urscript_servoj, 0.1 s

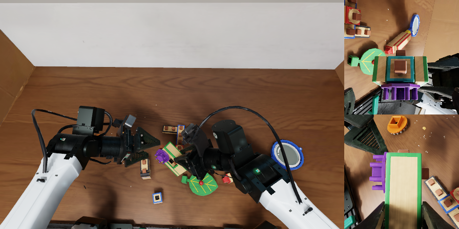R joints 33 66 49 -29 -33 0, 218 -5 202, 20 77 -60, 77 -51 -39, 31. L joints -6 71 53 -49 59 -30, 237 86 215, 14 -86 -48, 14 -47 87, 89. Camera 54 4 754, 49 3 -87, 3 -100 -2
servoj([0.5768, 1.1555, 0.8549, -0.5009, -0.5817, -0.0035]) # right
rq_move(167) # right
servoj([-0.1003, 1.2346, 0.9303, -0.8617, 1.0293, -0.5266]) # left
rq_move(4) # left

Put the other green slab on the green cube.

servoj([0.5826, 1.1574, 0.8419, -0.4972, -0.5756, -0.0009]) # right
rq_move(255) # right
servoj([-0.1691, 1.2412, 0.8397, -0.6872, 1.0109, -0.6568]) # left
rq_move(0) # left
